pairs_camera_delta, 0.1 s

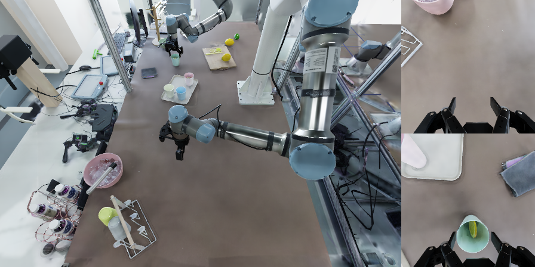R -222 -670 1636, 0 57 82, -97 -20 14, 87. L -90 99 992, 0 58 81, 20 -80 57, 87. Camera 1028, 0 -58 -82

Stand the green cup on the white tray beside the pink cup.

R: position x=+1 y=+9 z=+10 rotation rx=+0.0 ry=+0.0 rz=-0.2 grip=-1 | L: grip=+1
